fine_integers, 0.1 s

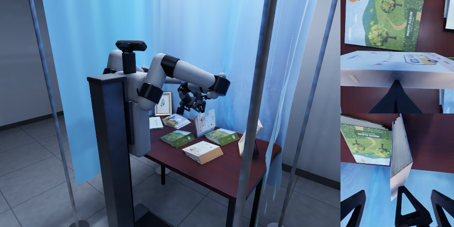R 416 -83 195, 55 -20 -81, 10 98 -17, 79. L 519 -90 153, -5 -43 -90, -99 12 0, 0. Camera -636 -760 626, 72 60 -34, 64 -77 0
41606,-8267,19473,660,25349,-2549,7937,51901,-9000,15340,18395,-20835,4144,0

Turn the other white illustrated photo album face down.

41558,-7973,19208,752,25290,-2854,8040,51894,-9005,15331,18394,-20834,4144,0
